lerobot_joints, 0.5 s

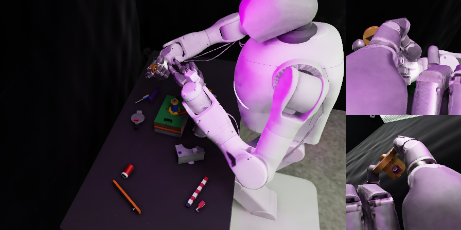R joints 67 -30 13 58 21 41 -23, 511 -13 288, -29 78 55, -32 -62 72, 36, tips -51 -71 201, -49 -117 200, -28 -77 98, -6 -78 91, 12 -85 82. L joints 23 -32 58 117 67 -39 -13, 436 -21 328, 73 -49 49, -37 -87 -32, 39, tips -50 73 197, -48 121 197, -26 79 99, -6 81 93, 13 87 83. Camera 227 890 994, 16 -67 -72, -97 -22 0
{"right_j1.pos": 67.4, "right_j2.pos": -29.5, "right_j3.pos": 13.4, "right_j4.pos": 58.4, "right_j5.pos": 20.7, "right_j6.pos": 41.0, "right_j7.pos": -23.1, "right_grip.pos": 39, "right_thumb_x.pos": -51.1, "right_thumb_y.pos": -70.8, "right_thumb_z.pos": 201.2, "right_index_x.pos": -48.6, "right_index_y.pos": -116.6, "right_index_z.pos": 200.3, "right_middle_x.pos": -28.0, "right_middle_y.pos": -77.1, "right_middle_z.pos": 98.0, "right_ring_x.pos": -6.4, "right_ring_y.pos": -77.6, "right_ring_z.pos": 91.5, "right_little_x.pos": 12.3, "right_little_y.pos": -84.7, "right_little_z.pos": 81.7, "left_j1.pos": 23.2, "left_j2.pos": -31.8, "left_j3.pos": 57.8, "left_j4.pos": 117.2, "left_j5.pos": 66.6, "left_j6.pos": -39.5, "left_j7.pos": -13.0, "left_grip.pos": 40, "left_thumb_x.pos": -50.0, "left_thumb_y.pos": 72.9, "left_thumb_z.pos": 197.4, "left_index_x.pos": -48.4, "left_index_y.pos": 120.8, "left_index_z.pos": 197.4, "left_middle_x.pos": -26.3, "left_middle_y.pos": 79.3, "left_middle_z.pos": 99.1, "left_ring_x.pos": -6.1, "left_ring_y.pos": 81.5, "left_ring_z.pos": 93.5, "left_little_x.pos": 12.8, "left_little_y.pos": 86.6, "left_little_z.pos": 83.1}

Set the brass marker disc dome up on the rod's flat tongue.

{"right_j1.pos": 67.4, "right_j2.pos": -29.5, "right_j3.pos": 13.4, "right_j4.pos": 58.4, "right_j5.pos": 20.7, "right_j6.pos": 41.0, "right_j7.pos": -23.1, "right_grip.pos": 0, "right_thumb_x.pos": -51.2, "right_thumb_y.pos": -70.6, "right_thumb_z.pos": 201.2, "right_index_x.pos": -48.7, "right_index_y.pos": -116.8, "right_index_z.pos": 200.4, "right_middle_x.pos": -28.0, "right_middle_y.pos": -77.1, "right_middle_z.pos": 98.0, "right_ring_x.pos": -6.4, "right_ring_y.pos": -77.6, "right_ring_z.pos": 91.5, "right_little_x.pos": 12.3, "right_little_y.pos": -84.7, "right_little_z.pos": 81.7, "left_j1.pos": 21.3, "left_j2.pos": -28.0, "left_j3.pos": 62.0, "left_j4.pos": 110.8, "left_j5.pos": 72.8, "left_j6.pos": -43.1, "left_j7.pos": -8.2, "left_grip.pos": 42, "left_thumb_x.pos": -49.9, "left_thumb_y.pos": 73.1, "left_thumb_z.pos": 197.4, "left_index_x.pos": -48.4, "left_index_y.pos": 120.8, "left_index_z.pos": 197.4, "left_middle_x.pos": -26.3, "left_middle_y.pos": 79.3, "left_middle_z.pos": 99.1, "left_ring_x.pos": -6.1, "left_ring_y.pos": 81.5, "left_ring_z.pos": 93.5, "left_little_x.pos": 12.8, "left_little_y.pos": 86.6, "left_little_z.pos": 83.1}
